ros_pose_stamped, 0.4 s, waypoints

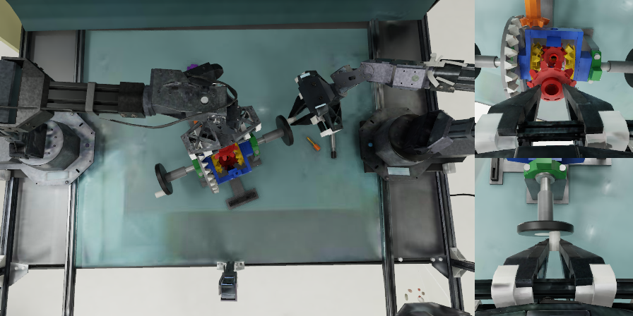R 47 -166 122, -22 56 -80, 93 37 0, 12. L -29 9 182, -8 0 -100, 41 -91 -3, 28. Camera -161 -10 797, 16 -2 -99, -2 -100 2
right_pose: {position: {x: 0.0475, y: -0.1661, z: 0.1222}, orientation: {x: -0.530, y: -0.787, z: -0.179, w: 0.261}}
right_gripper: {position: 0.0121}
left_pose: {position: {x: -0.0286, y: 0.0094, z: 0.1817}, orientation: {x: -0.977, y: -0.211, z: 0.040, w: 0.006}}
left_gripper: {position: 0.0275}

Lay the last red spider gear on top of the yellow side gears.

right_pose: {position: {x: 0.0483, y: -0.1668, z: 0.1216}, orientation: {x: -0.531, y: -0.785, z: -0.184, w: 0.262}}
right_gripper: {position: 0.0101}
left_pose: {position: {x: -0.0306, y: 0.0094, z: 0.1777}, orientation: {x: -0.977, y: -0.208, z: 0.041, w: -0.004}}
left_gripper: {position: 0.0245}
